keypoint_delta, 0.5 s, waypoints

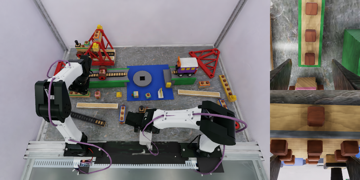R 41 803 283, 2 94 35, -100 0 6, 77. L -339 781 444, -50 87 1, -2 -2 100, 47. Camera 850, -3 87 49, 100 3 0

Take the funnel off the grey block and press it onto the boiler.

R499505500488500498516502498 L527486485521508511501502504
